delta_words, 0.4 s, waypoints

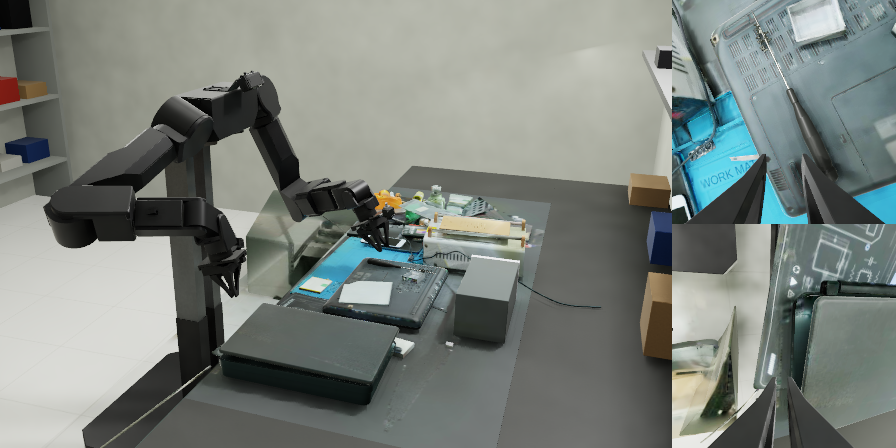R -241 709 1476, 27 96 -8, 92 -29 -26, 9. L 132 736 1836, 45 87 -19, -70 20 -69, 27. Camera 826, 0 34 94, 100 0 0

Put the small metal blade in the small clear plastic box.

R right 0 open 1 L right 13 down 3 away 18 tipaway 10 cw 14 tipleft 3 open 1
